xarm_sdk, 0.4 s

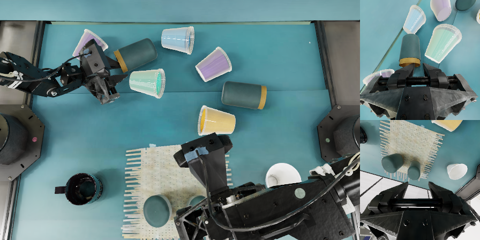R -164 -65 177, -1 0 -100, 35 -94 0, 64. L 203 165 27, 48 -64 -60, -87 -42 -24, 24. Camera -129 4 677, 28 0 -96, 0 -100 0
right.set_servo_cartesian([-164.1, -65.1, 177.4, -179.8, 0.5, 20.7])
right.set_gripper_position(847)
left.set_servo_cartesian([203.4, 165.2, 27.5, -158.2, -49.8, -81.1])
left.set_gripper_position(322)

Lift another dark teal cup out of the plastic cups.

right.set_gripper_position(850)
left.set_servo_cartesian([204.4, 166.4, 28.3, -158.4, -49.7, -80.5])
left.set_gripper_position(44)
